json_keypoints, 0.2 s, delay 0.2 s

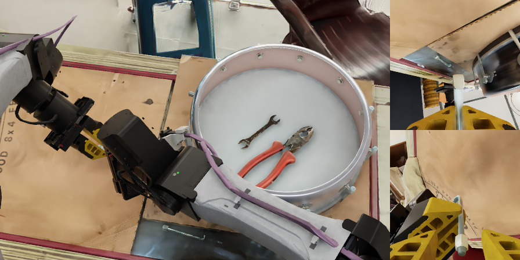R 298 188 167, 44 58 -68, -67 -29 -68, 39. L 318 217 141, -20 -66 -72, 87 -47 18, 5. Camera -34 -10 888, 48 8 -87, 12 -99 -3
{"right": {"points": [244.8, 118.1, 248.4, 317.5, 196.9, 186.9, 278.1, 179.5, 146.4]}, "left": {"points": [343.0, 296.3, 227.7, 329.1, 211.0, 143.6, 307.9, 222.4, 139.1]}}

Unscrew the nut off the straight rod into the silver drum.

{"right": {"points": [244.5, 117.2, 247.2, 317.7, 195.2, 185.1, 277.9, 177.2, 144.4]}, "left": {"points": [342.9, 296.4, 227.7, 327.1, 212.0, 143.2, 309.8, 221.3, 139.5]}}
